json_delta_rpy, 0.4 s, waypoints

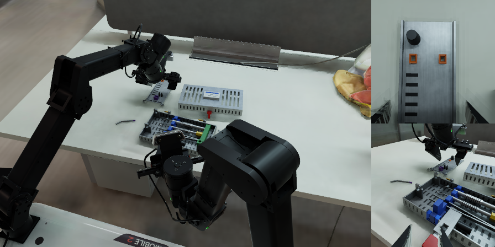R 279 29 78, 82 55 -17, 56 -83 0, 25. L 595 162 25, 49 0 -87, 0 -100 0, 74. Camera -213 -181 690, 68 21 -70, 30 -95 0

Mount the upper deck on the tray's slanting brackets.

{"right": {"position": {"x": 0.0, "y": 0.0, "z": -0.2}}, "left": {"position": {"x": 8.3, "y": 0.9, "z": -13.2}, "rotation": {"roll": -0.2, "pitch": -0.1, "yaw": 0.0}, "grip": 0.86}}
